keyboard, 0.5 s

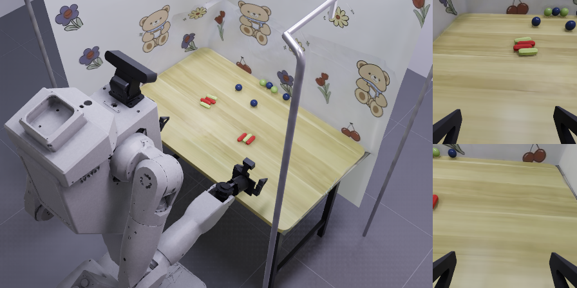R 157 1698 1255, 63 36 68, 74 -2 -67, 89. L -245 1703 1583, 58 35 73, 78 1 -62, 89. Base. Camera 1808, 0 77 64, 100 0 0

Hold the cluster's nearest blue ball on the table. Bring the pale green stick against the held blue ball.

B 21 -15 0.0
